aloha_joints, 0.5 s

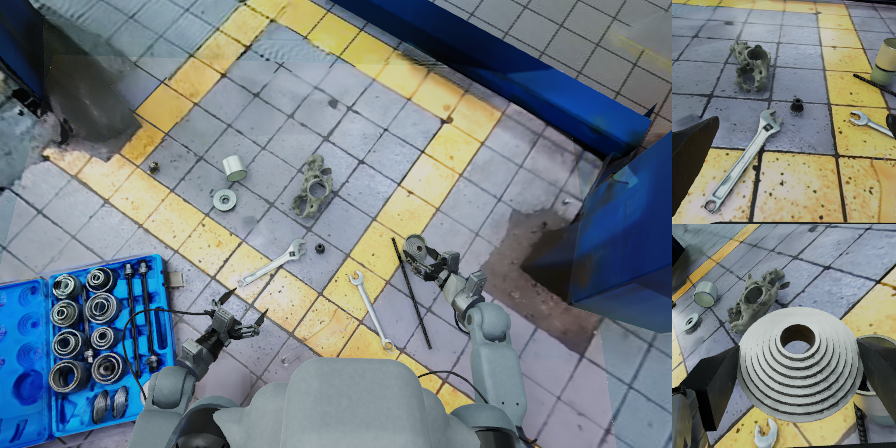R joints -79 65 30 92 35 -21 -28, 472 -200 216, 73 52 -44, 34 -84 -42, 73. L joints 114 -60 -43 -111 -25 -6 29, 309 236 272, 78 -49 -38, -51 -86 8, 101. Camera 67 28 1577, 33 0 -94, 3 -100 1
[1.991, -1.048, -0.755, -1.943, -0.429, -0.102, 0.512, 1.00, -1.375, 1.140, 0.529, 1.614, 0.615, -0.372, -0.484, 0.72]

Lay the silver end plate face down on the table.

[1.908, -1.035, -0.667, -1.901, -0.446, -0.182, 0.610, 1.00, -1.425, 1.122, 0.572, 1.637, 0.765, -0.385, -0.572, 0.31]
